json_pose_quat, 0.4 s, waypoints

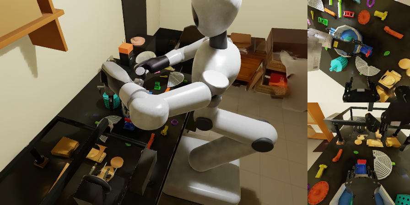R 417 125 96, -2 87 -50, 100 3 2, 51. L 500 186 193, 21 -20 -96, -38 88 -27, 57. Camera 44 879 976, 21 -69 -69, -96 -29 0
{"right": {"position": [0.417, 0.125, 0.096], "rotation": [0.354, -0.600, -0.625, -0.352], "gripper": 0.051}, "left": {"position": [0.500, 0.186, 0.193], "rotation": [0.082, -0.208, 0.967, -0.123], "gripper": 0.057}}

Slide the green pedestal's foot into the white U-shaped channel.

{"right": {"position": [0.383, 0.003, 0.115], "rotation": [0.259, -0.568, -0.705, -0.337]}, "left": {"position": [0.545, 0.081, 0.195], "rotation": [0.037, -0.408, 0.883, -0.228], "gripper": 0.058}}
